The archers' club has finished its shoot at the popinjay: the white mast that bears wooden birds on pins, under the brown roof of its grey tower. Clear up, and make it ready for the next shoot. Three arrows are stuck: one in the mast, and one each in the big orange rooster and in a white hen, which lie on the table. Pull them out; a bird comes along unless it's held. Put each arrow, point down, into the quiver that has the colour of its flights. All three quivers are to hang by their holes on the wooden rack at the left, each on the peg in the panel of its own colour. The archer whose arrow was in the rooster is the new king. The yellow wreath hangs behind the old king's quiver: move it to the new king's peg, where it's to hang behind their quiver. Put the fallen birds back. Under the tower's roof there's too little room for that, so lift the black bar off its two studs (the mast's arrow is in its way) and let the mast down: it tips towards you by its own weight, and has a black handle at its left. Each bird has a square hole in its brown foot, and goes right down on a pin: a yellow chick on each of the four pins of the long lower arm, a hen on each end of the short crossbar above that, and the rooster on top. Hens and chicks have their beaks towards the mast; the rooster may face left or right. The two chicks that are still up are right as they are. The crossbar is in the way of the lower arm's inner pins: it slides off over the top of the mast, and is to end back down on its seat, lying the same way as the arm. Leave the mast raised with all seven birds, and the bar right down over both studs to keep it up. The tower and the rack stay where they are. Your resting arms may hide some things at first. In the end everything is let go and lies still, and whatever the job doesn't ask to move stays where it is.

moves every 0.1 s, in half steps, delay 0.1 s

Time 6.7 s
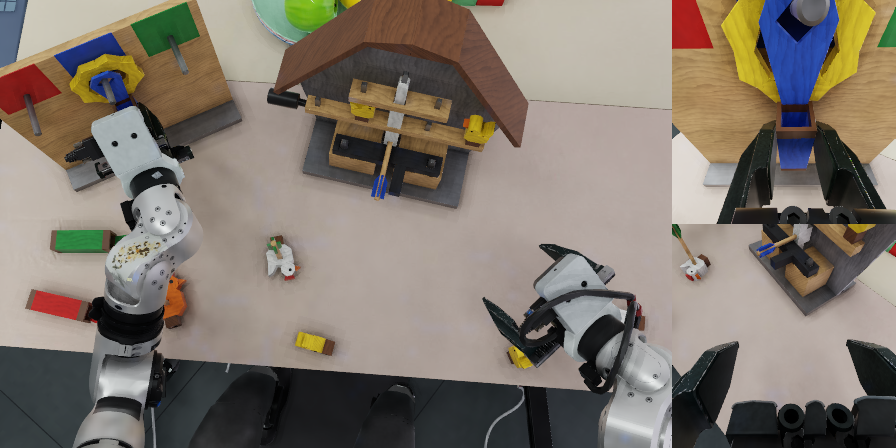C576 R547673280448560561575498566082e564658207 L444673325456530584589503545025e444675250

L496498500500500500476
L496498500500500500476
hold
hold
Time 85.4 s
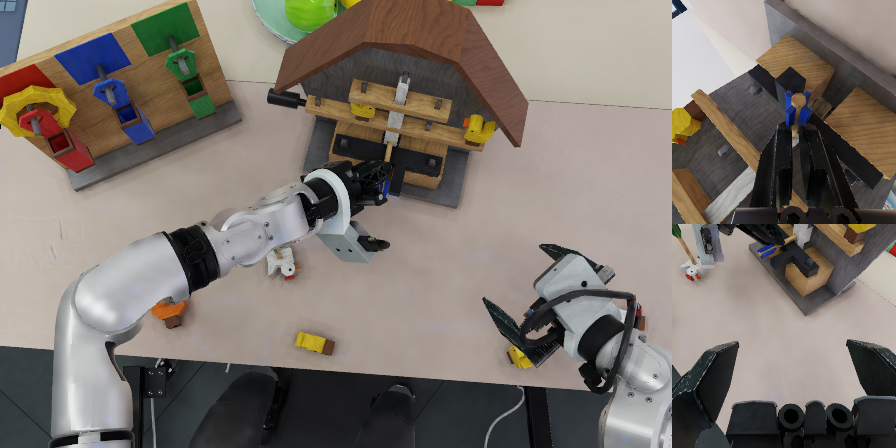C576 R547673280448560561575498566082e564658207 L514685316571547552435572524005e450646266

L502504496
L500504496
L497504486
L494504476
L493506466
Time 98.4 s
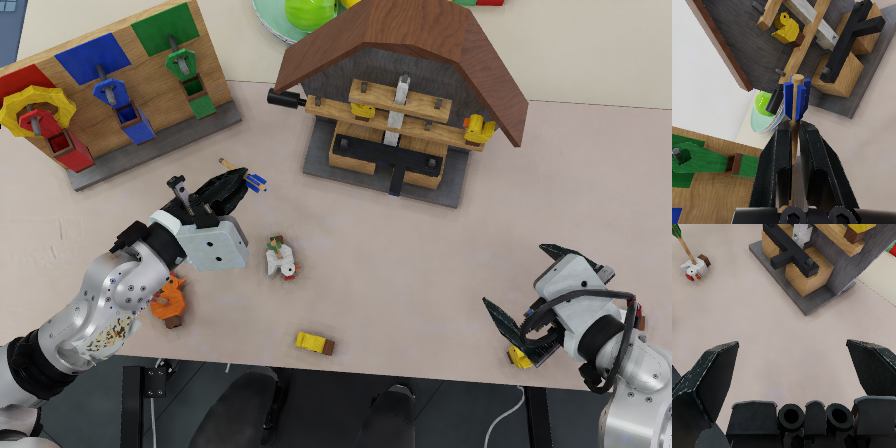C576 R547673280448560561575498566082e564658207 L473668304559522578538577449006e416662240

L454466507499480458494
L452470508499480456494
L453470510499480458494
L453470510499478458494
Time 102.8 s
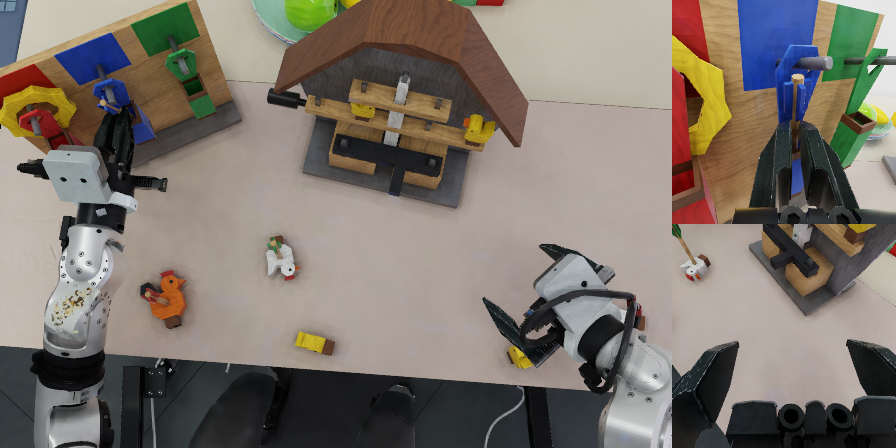C576 R547673280448560561575498566082e564658207 L445666322504501600600495496006e429679236

hold
hold
hold
R491476493504496500460 L500500500500500500514
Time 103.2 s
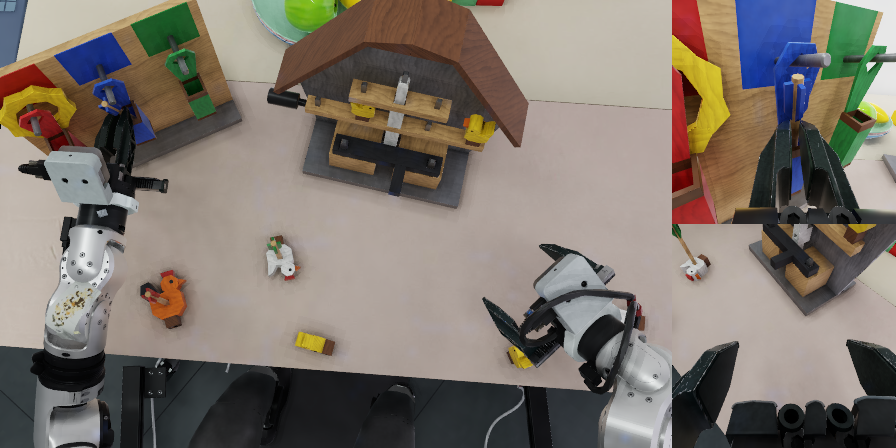C576 R547673280448560561575498566082e564657207 L445666322504501600600495496006e429679236

R483452485506492500460 L500500500500500500511
R474430480510488501465 L499500484500500500508
R470422478510488501485 L497502466
R472422476512488503495 L497498456
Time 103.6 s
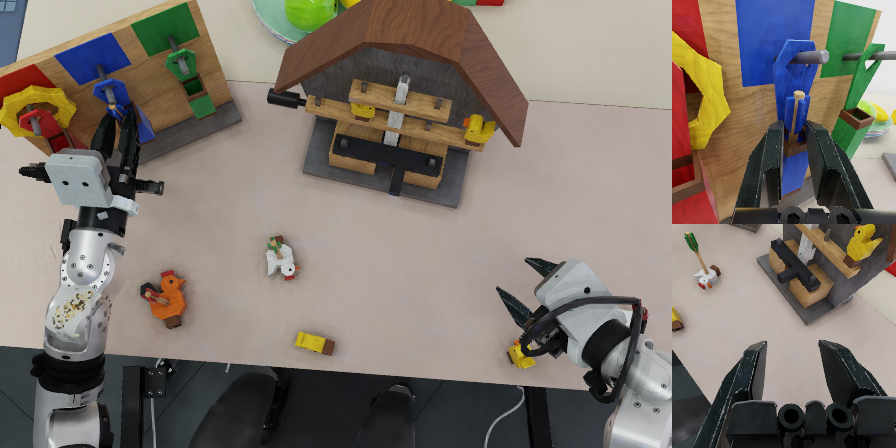C576 R544664277445557561572494570034e565655207 L445667319504501600600496496016e429679234

R468422476512486503500 L499494462502502502516
R464422479512486503500 L504496468502504506516
R460422479510486503500 L506498471505506510509
R475450484506490504500 L505498482503504508500
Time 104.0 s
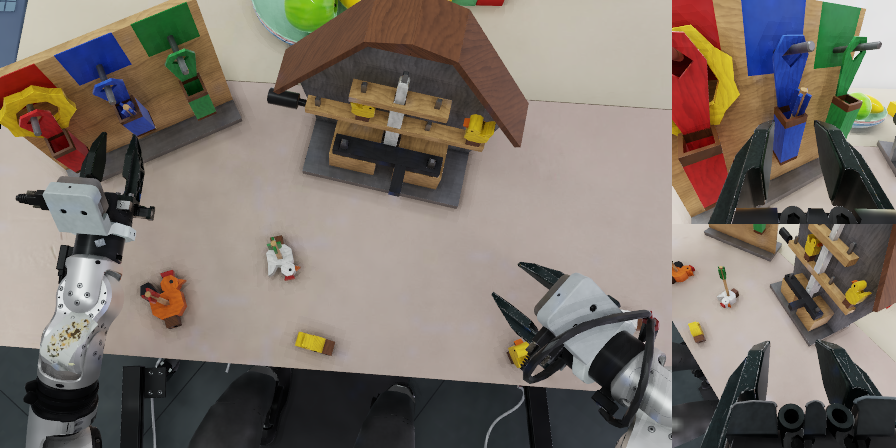C576 R538649274440552561566488574034e566651209 L445667313505501600600499495031e427680229

R459470493504488506500 L508496493505506514500
R440480501504486506500 L514500499508510521500
R430482503504484506500 L516506501508510523500
R437516517496494504500 L516510503506510526500
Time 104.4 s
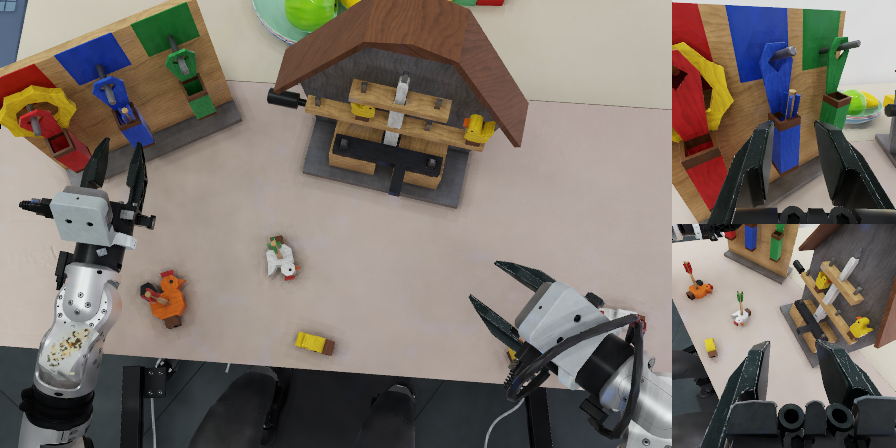C576 R529643273434547558559485579034e566649213 L447667312510497599599510490031e425679227

R446540532494504506500 L516510503506510526500
R447556542492508507500 L516510503506510526500
R460566549492518507500 L516508503506512528500
R472570552490528505500 L516510503506512530500
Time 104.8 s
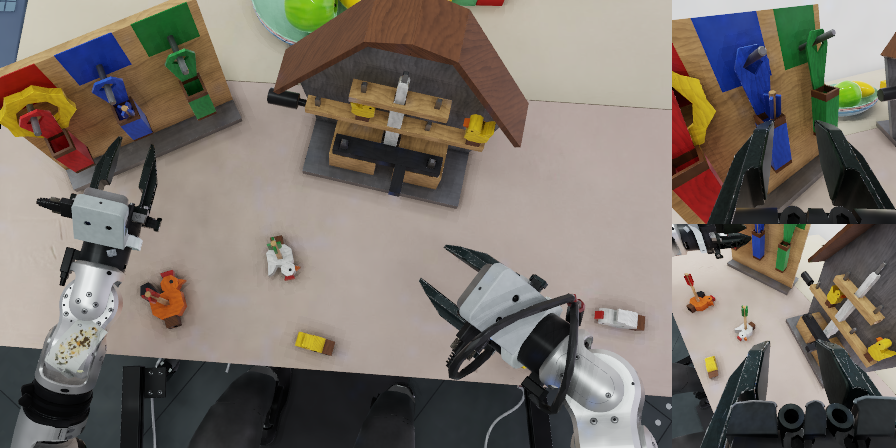C576 R520649280435545561563487577034e565651219 L450668312518495598595526484031e423677227

R483564545490528505500 L514506503506510528500
R488566547492532503500 L518506503508512529500
R492568553494538502500 L520506504509512533500
R493550537494528502500 L514506503506510524500
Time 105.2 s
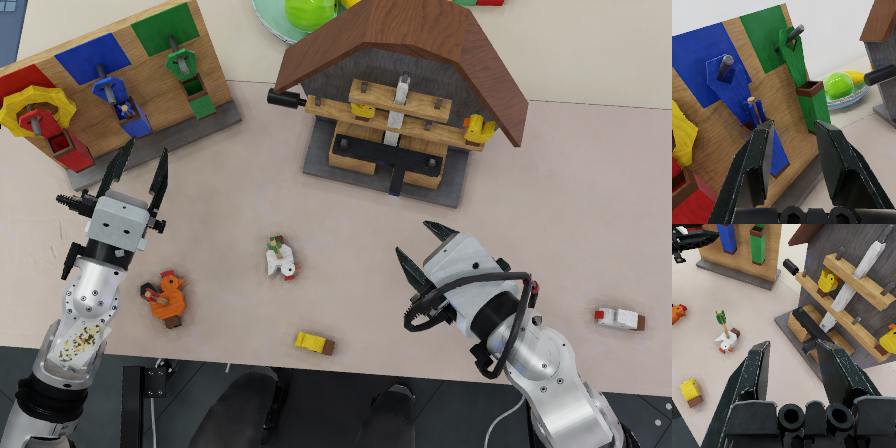C576 R518659289447545572577492563034e562658225 L452670312527495596587544478031e421675228

R496550532494528502500 L514506505506510526500
R499550536496534502500e476532522 L519508507508512529500
R495556538496542506500e466542525 L525508510511514539500
R495552536496544504500 L529510510511516539500
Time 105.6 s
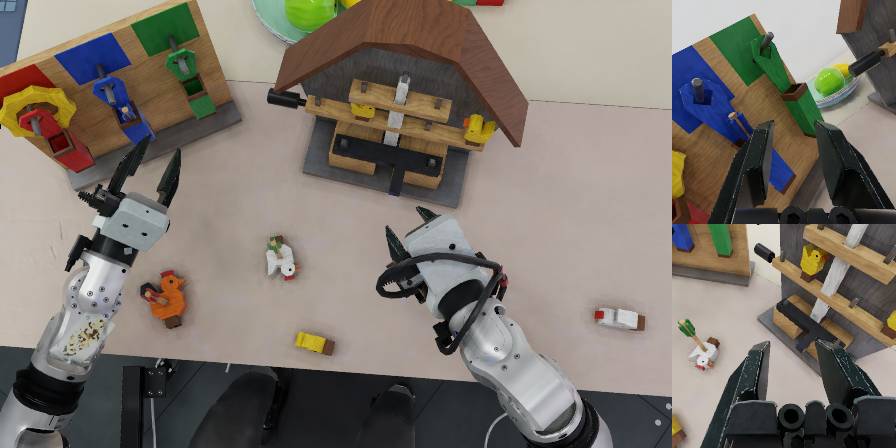C576 R518668296462546580589494546034e557665229 L455671313535496594576559474031e420673231

R494548529496544506500 L531510514511516541500
R498544524498542506500 L533512516509514539500
R500540520498542506500 L536512519509514539500
R502538520500544506500 L538514521509514539500
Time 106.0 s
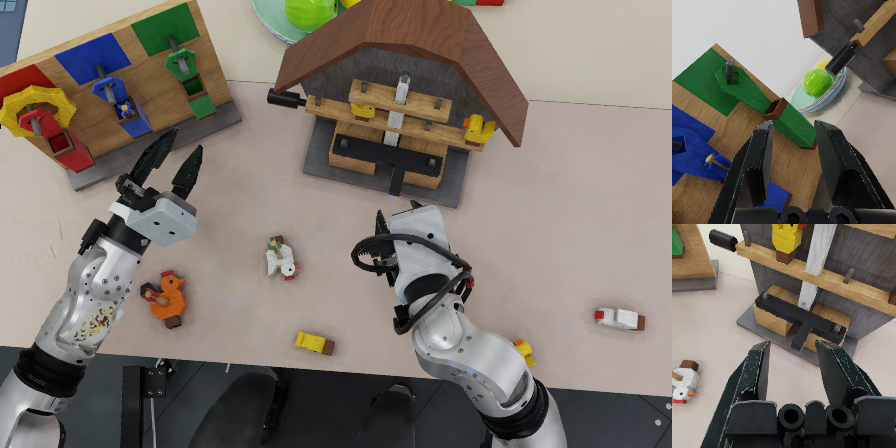C576 R518676300481545587598500521034e548673232 L461671316546499589557577472031e420670236

R502538520498544504500 L538514523509514541500
R501536518500544504500 L538516523509514541500
R499534516500540504500 L538514523509514541500
R497528516502536504500 L538514523509514541500
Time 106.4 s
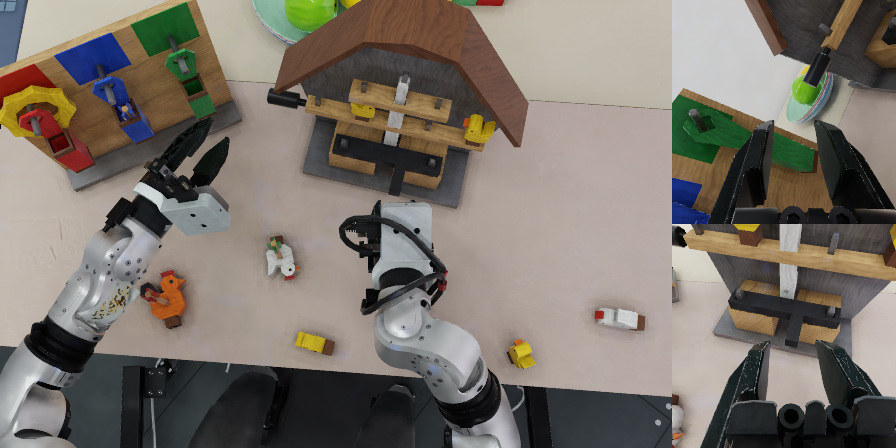C576 R519682303503546589600505495034e540679233 L468673320554505584533590473031e422668242

R497522512500528502500 L536514523509512537500
R497514508500520500500 L532512520506510532500
R494506506502512500500 L523510518506508526500
R490498505504506500500 L513504513503504516500
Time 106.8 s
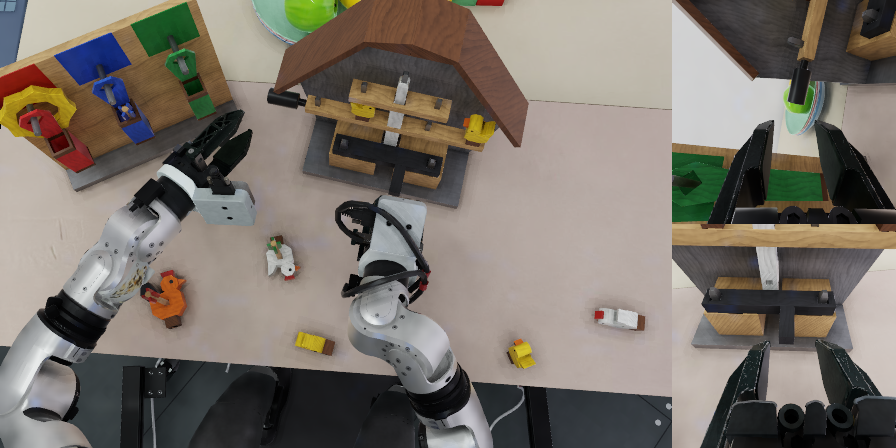C576 R521687305516548586598505479034e534681233 L474674323559513579511596476031e425665248

R488496505 L509502511503502512500
R486494503 L509498511503502510500
R486494503504500500500 L513494515505504512500
R486494503 L513496515505504512500
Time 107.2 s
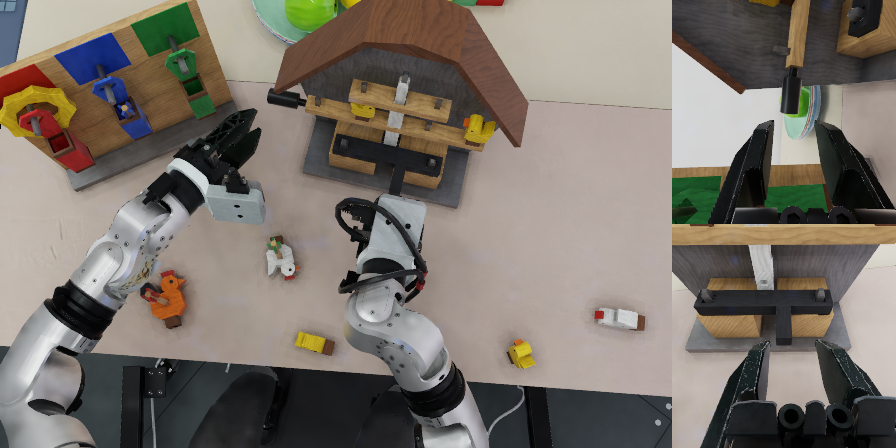C576 R521687305518547586597505477034e533681233 L476675324561517578503597477031e426664250

R486494503 L511496513505504512500
R490496503502500500500 L509496511505502510500
R494498502 L505494510502500506500
L503492510
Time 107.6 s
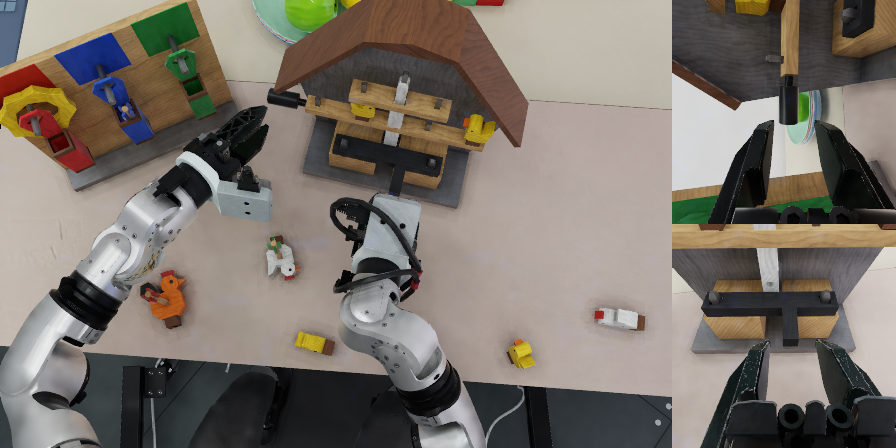C576 R520686305518546587597506477034e533681234 L479676325562520576495598479031e427663252

L499490508
L497488508
L497488508
L497488508
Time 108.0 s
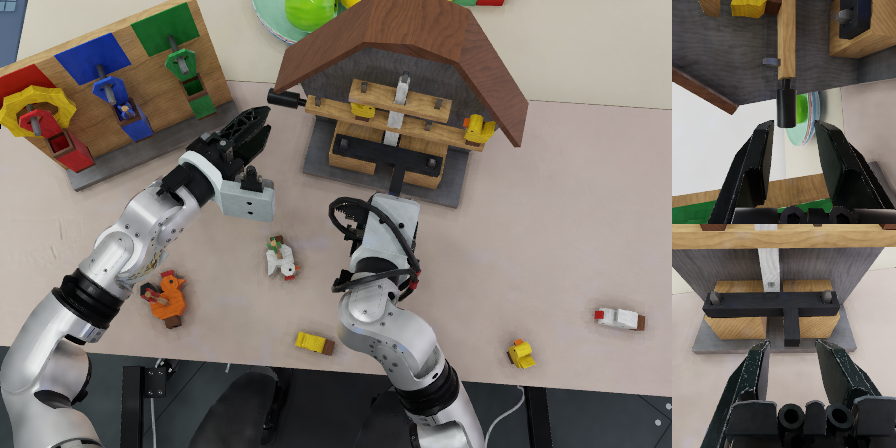C576 R520686305518546587597506477034e532681234 L479676325562520576494598479031e428663252

L497490508
L496492506
L498494502
hold
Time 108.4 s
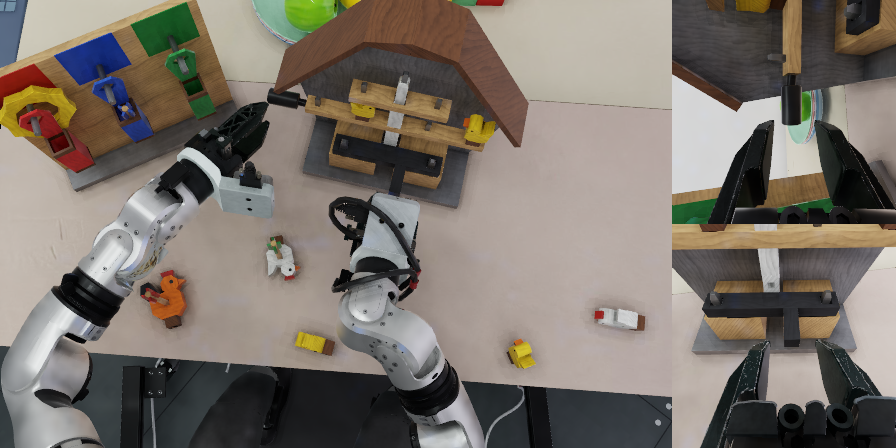C576 R520686305518546587597506477034e532681234 L478675326561519577495598479031e428663253

hold
hold
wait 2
R503508512 L511506511
R506518526498498502500 L522510522
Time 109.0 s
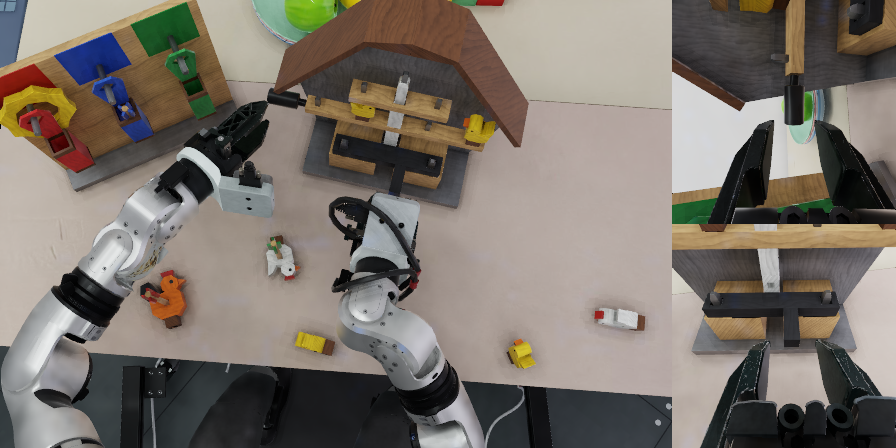C576 R520687306519546587597506476034e533681234 L479674326561519577496598479031e429663254

R509524533 L526516532
R511522535 L524518532
R508518529 L518518527
R506514526 L514516521
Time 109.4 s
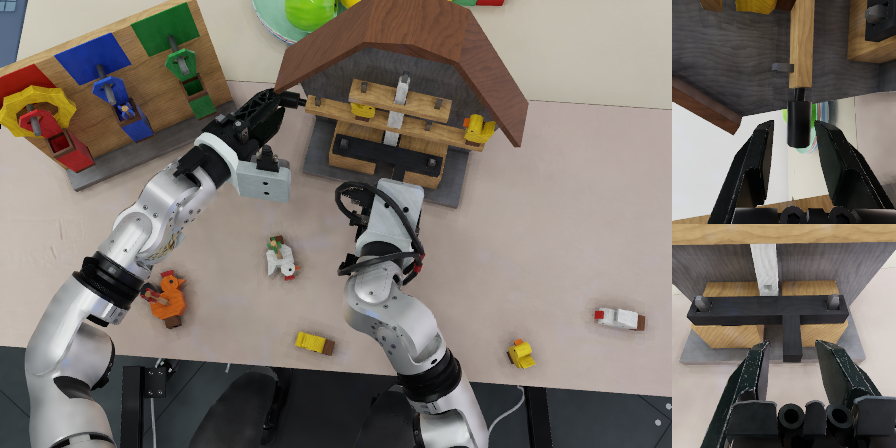C576 R521690311517547586597506477034e533680236 L484676331561518577497598479031e434662257

R503508514 L507512512
R503502508 L504508506
R500498502502500500465 L502504502500502502468
R500498502502500500465 L504502500500502502468
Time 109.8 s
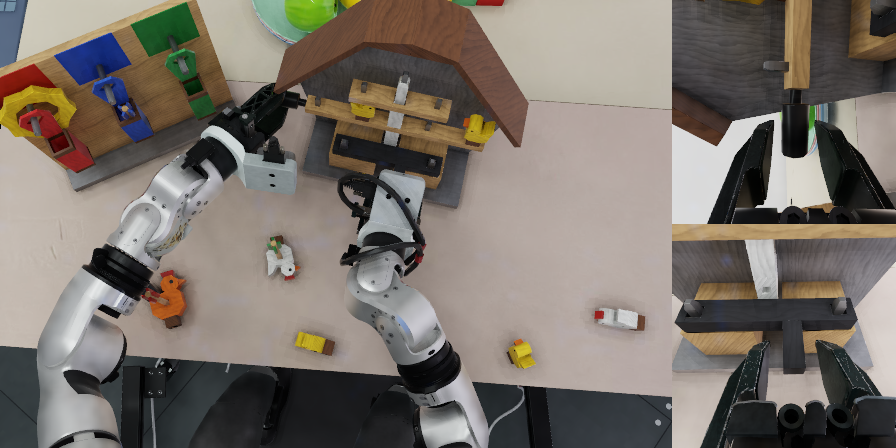C576 R522692313518547586597506477020e533680237 L484677333561519577496598479019e437662258

R500498502500500500479 L506502498500502502481
R500498502500500500487 L504500498500502502481
R500498500500500500487 L504502498500502502481
R500498500500500500487 L504502498
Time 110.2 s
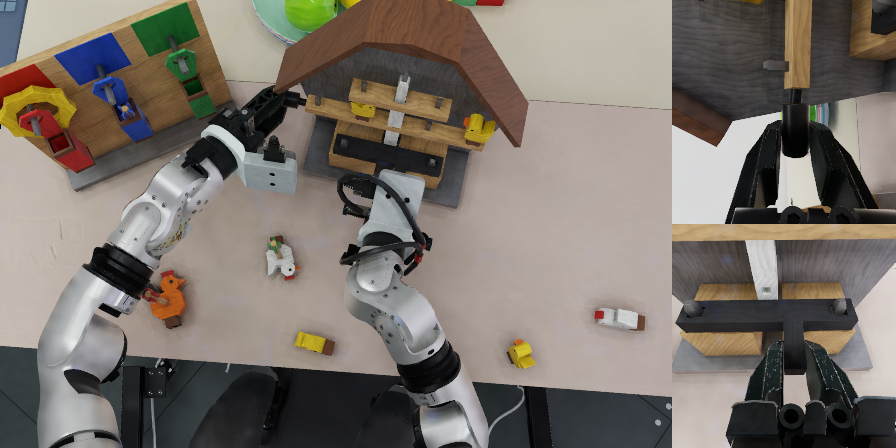C576 R522692313518547586597506477014e533679237 L484677333561519577496598479019e437662258

L504502498
L504500498
L504500498
hold
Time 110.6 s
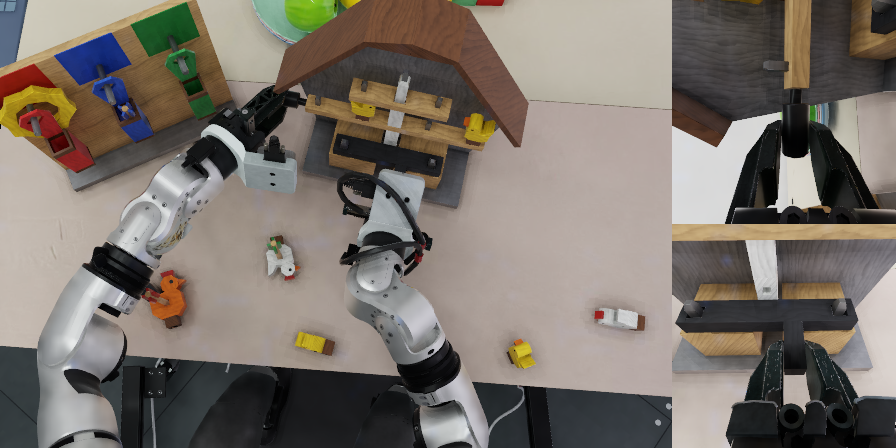C576 R522691313518547586597506477014e533679237 L484677333560519577496598479019e437662258

L504500500502502500490
L504500502
R500492500 L504500504504500498490
R500484500 L504500504
R500480500
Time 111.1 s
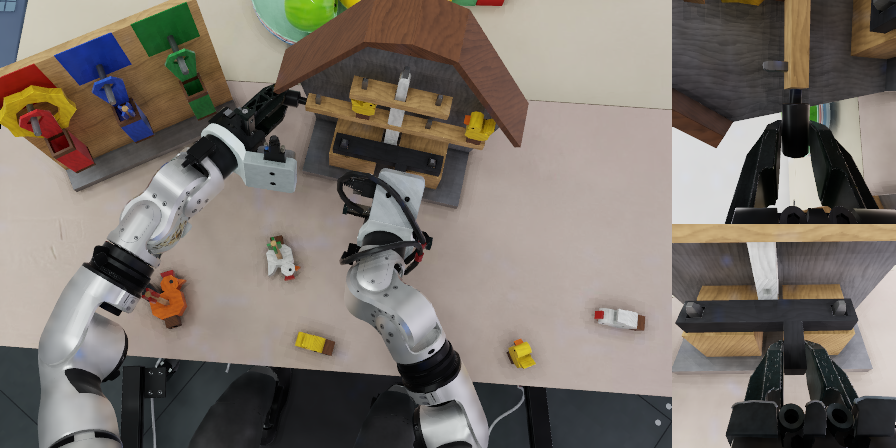C576 R522690313517547587597506477014e533679237 L484677334561518577496598481019e437662259

R502480498
R500480498
R500480498
R500480498
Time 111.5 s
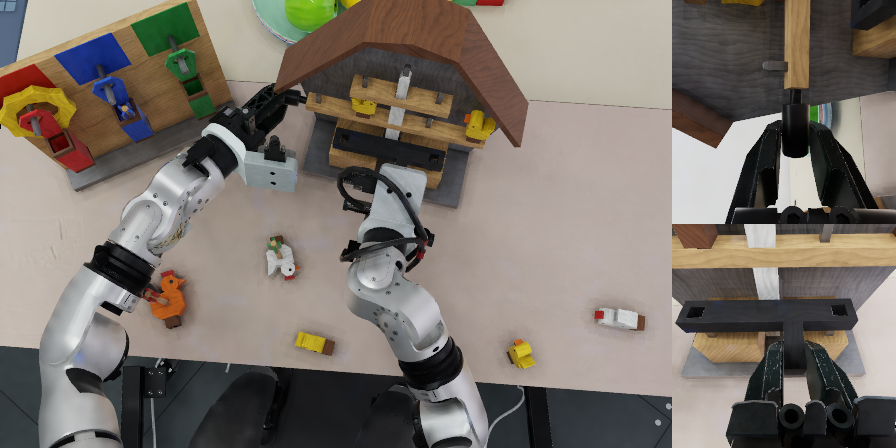C576 R522686314517547587597506477014e533678239 L484677334561518577496598481019e437662259

R502482496
R500488496
R499494490
R497496486
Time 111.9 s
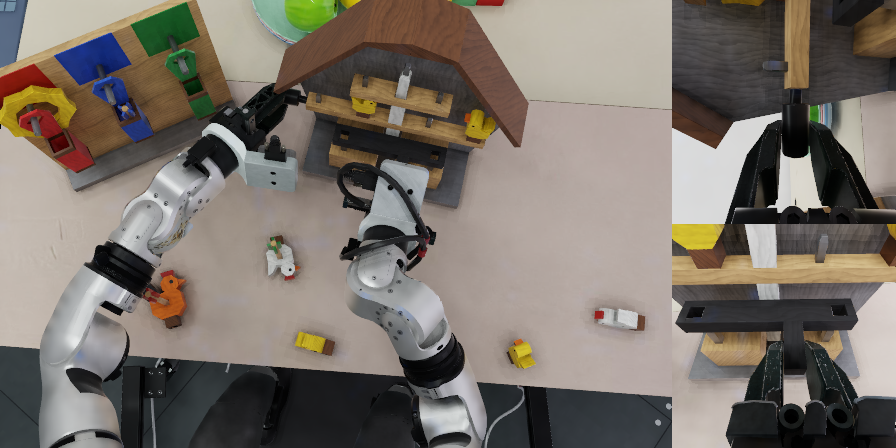C576 R522683313518547587597506477014e533678240 L484677334561518578496598481019e438662259

R497498482
R497502482
R499502482
R499504488
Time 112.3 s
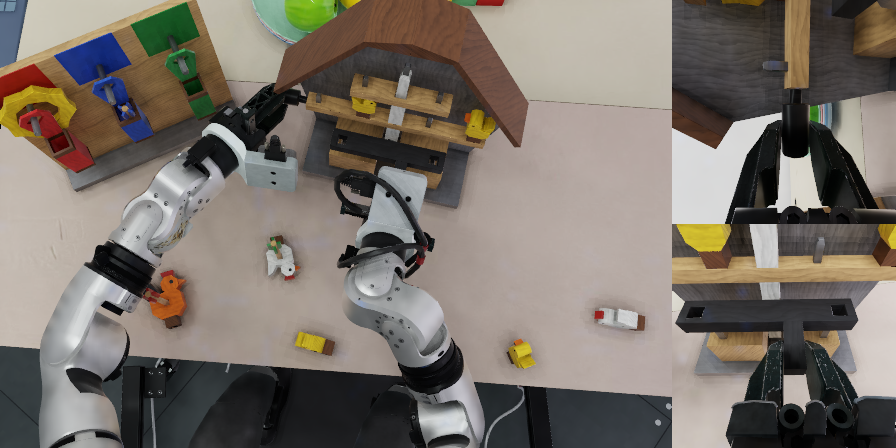C576 R521682311517546587597506477014e532678239 L484677334561518578496598481019e438662259

R501506492
R502506496
R502508496
R502508498
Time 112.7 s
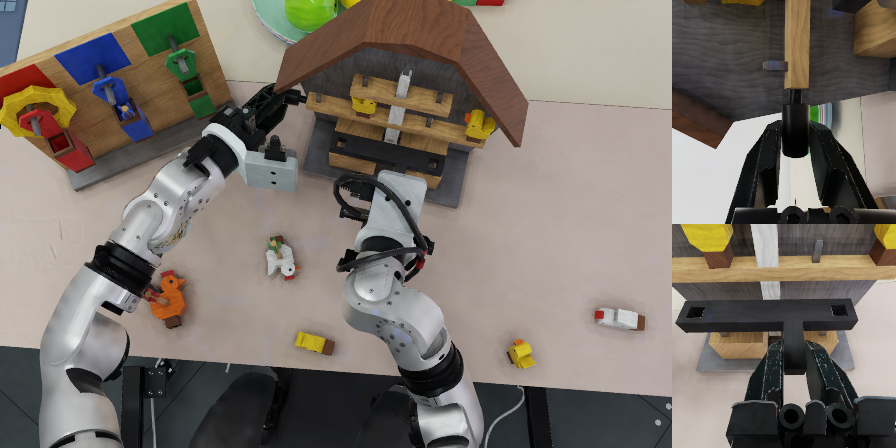C576 R521682310517546587597506477014e532679239 L484677334560518578496598481019e438662259

R502508498
R500506498
R500504498
hold
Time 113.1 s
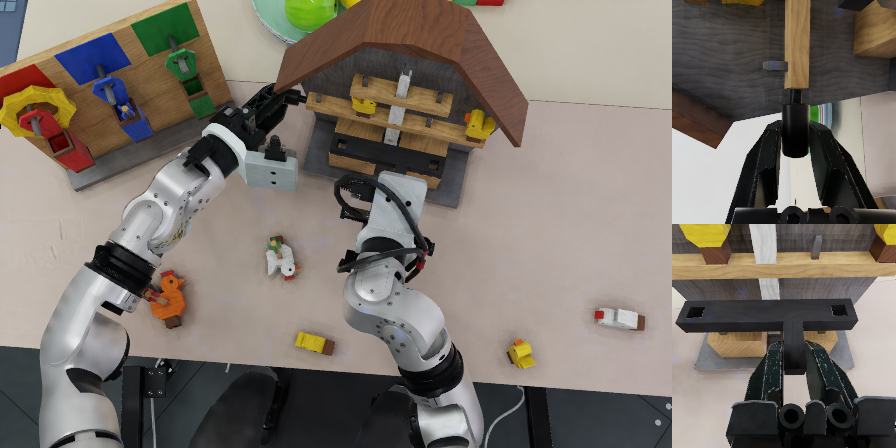C576 R521682310518547587597506477014e532679238 L484677334560517578496598481019e438662259

hold
hold
R514504479502500500490
R533506457506500500490
R550502442510500499490
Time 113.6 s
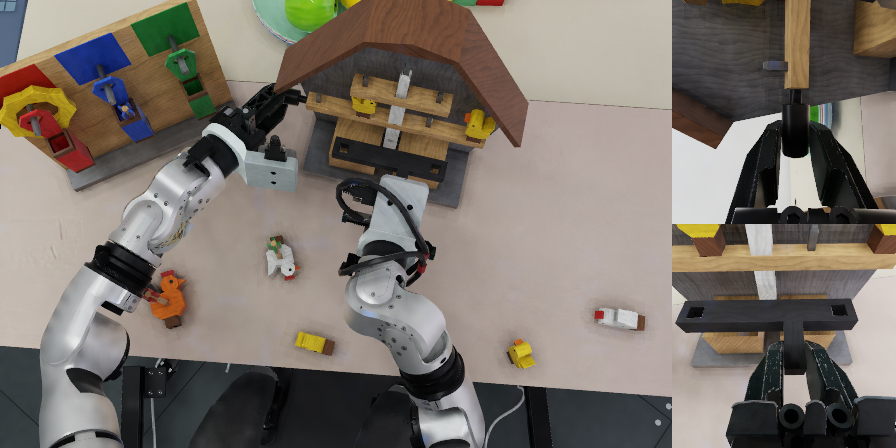C576 R524685306519548586597505476014e534680234 L484677334560517578496598481019e438662259

R554492444514500499490
R554490446516500501490
R563490463514502495490
R577488480511506489490
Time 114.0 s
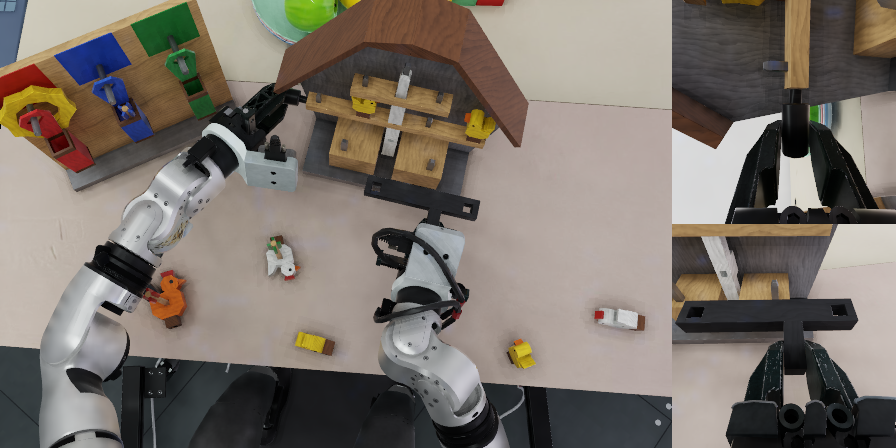C576 R534686296520544588597505476014e543681222 L484677334560517578496598481019e438662259

R583488490509506485490
R560490493505506492490
R564494497503508490490
R572498501499510490490
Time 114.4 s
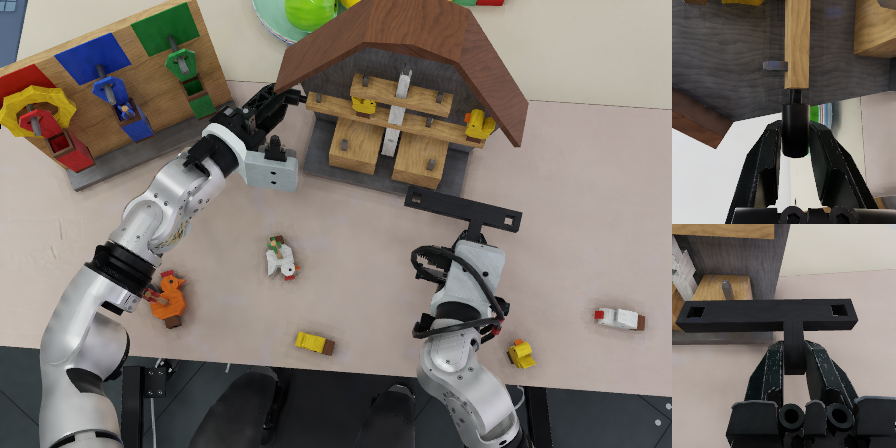C576 R544686294524540588597499474014e549678215 L484677334560517578496598481019e438662259

R594504499495514484490
R568500501497510490490
R565508513498510496490 L498502494496500502490
R566518525498510502490 L497502486490500503490
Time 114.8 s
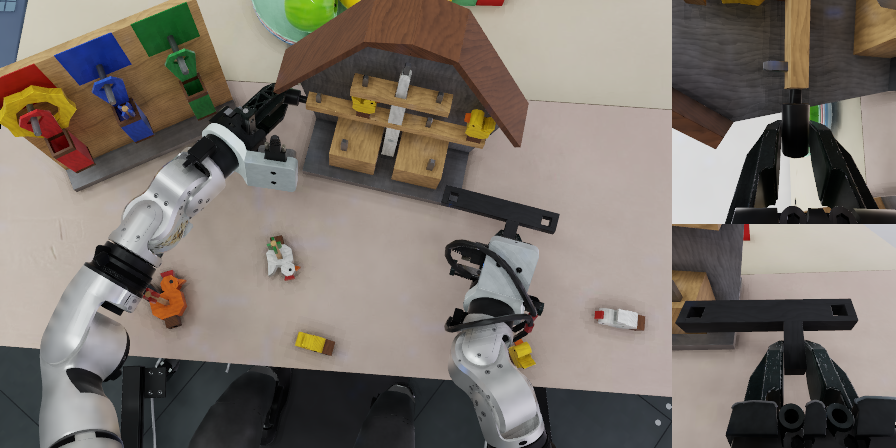C576 R556688295530542586595493470014e552675215 L484677334560518578496598481019e437662258

R581524536498514502490 L498504480486502503490
R560512526500512500490 L499502486490502503490
R553514532502510504490 L499504484488502503490
R547520545503506510490 L498506480484502503490
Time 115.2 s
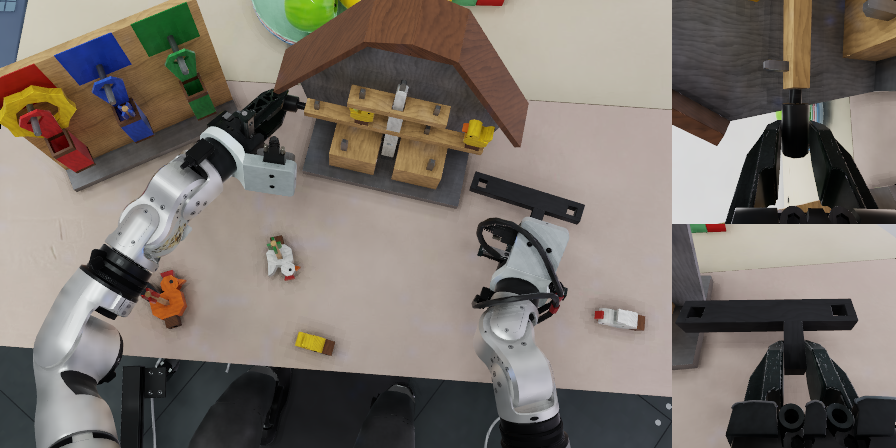C576 R565692300534545583593495465014e553674219 L484677332560524576494596474019e435662258

R550522552503506510490 L498506478484502503490
R548528549501508512490 L496508474480502503490
R546528549501508512490 L496510472478502506490
R539528539501506510490 L496512470474500506490
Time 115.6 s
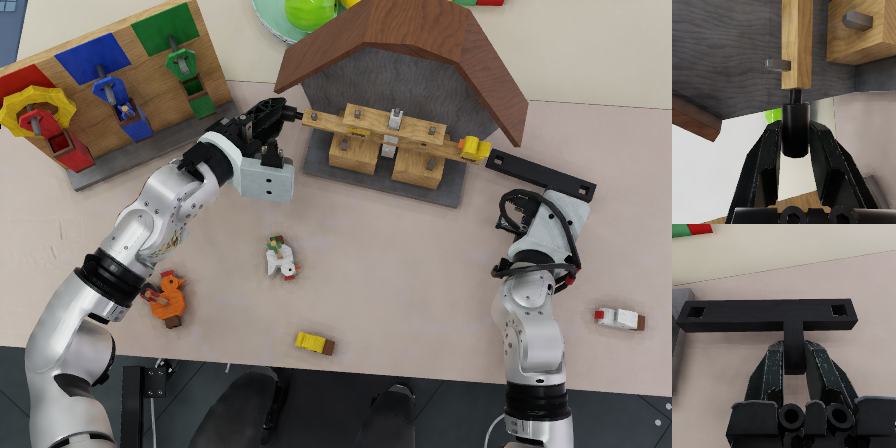C576 R571697310532547582592503462014e551674226 L483679328560534573491593464019e434661257

R532528526500504504490 L496514470474500506490
R521528512 L496516470474500506490
R515524509 L496516472474502506490
R510518505 L494518474476500506490
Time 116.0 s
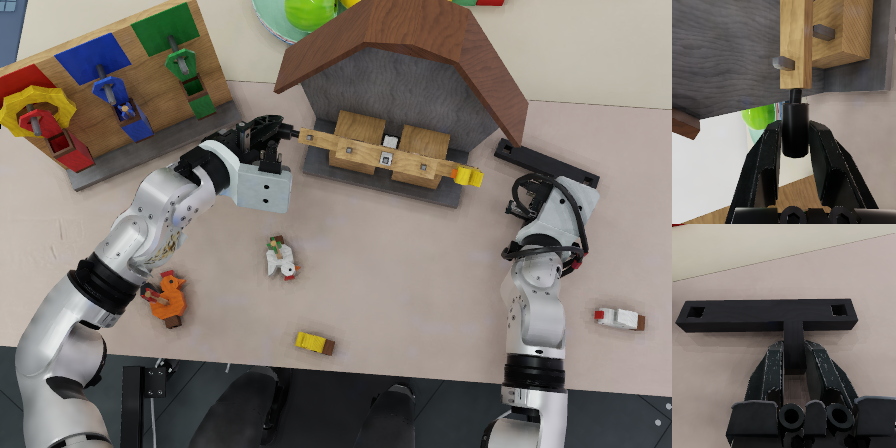C576 R574704312532549581592506460014e550673230 L481682322558547567488586450019e432661256

R508512505 L494520474476500506490
R506502506 L494520476476500506490
R506496504 L496520478476500504490
R506496500 L497520480476500504490
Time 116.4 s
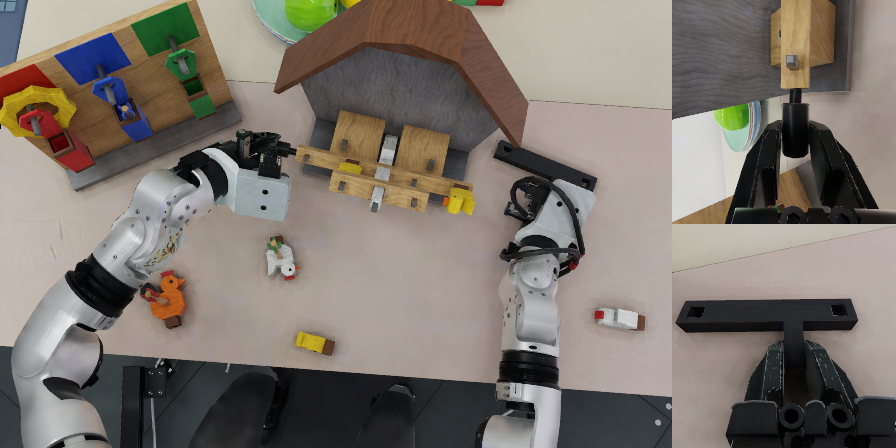C576 R575706313532548582592506460014e549674231 L480686317556559558485576437019e431660256

R504496500 L497516486480500503490
R506496500 L500504494488500501490
R504496500 L500498498494500500490
R504496500 L500498498494500500490
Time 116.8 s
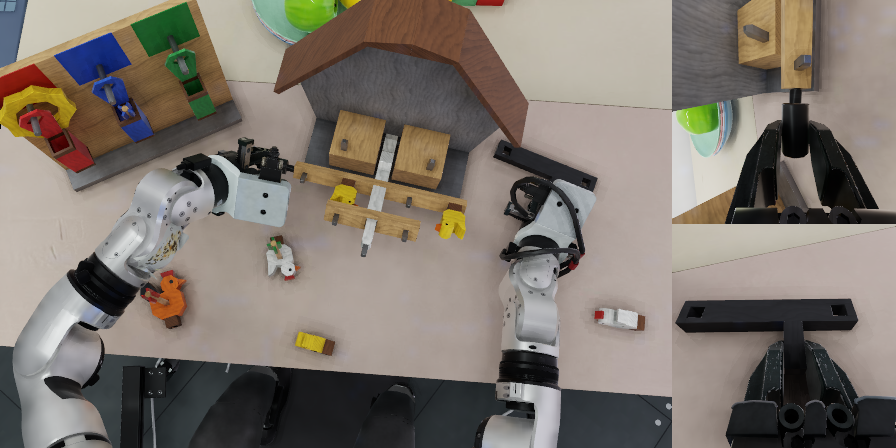C576 R575706313533548582592506460014e549674231 L479690314554567551483568429019e432660256

R504496500 L502494500
R504496500 L502494500496500500490
R504496500 L502494500496500500490
L502498500494500500490
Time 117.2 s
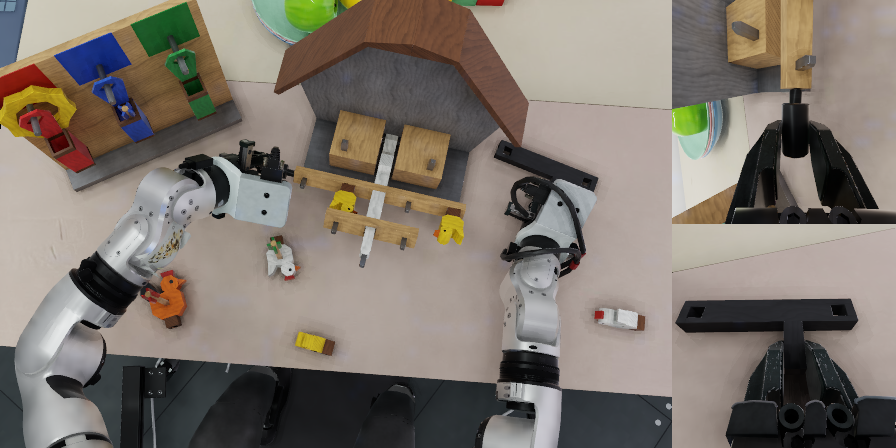C576 R575706313533548582592505461014e549674231 L479692313553570548482564425019e432660257

L502500500494502500490
hold
hold
hold
